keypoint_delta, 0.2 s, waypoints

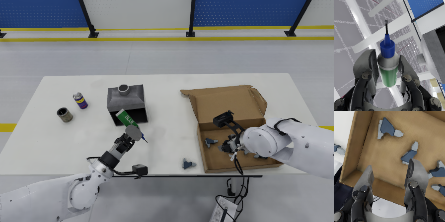R 222 680 315, -25 91 33, 87 6 49, 55. L -123 561 321, 58 -11 81, -40 82 40, 34. Camera 774, -2 81 58, 100 2 0

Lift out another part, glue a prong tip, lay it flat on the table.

R519514506505503508520501497 L500500500514472486486528514
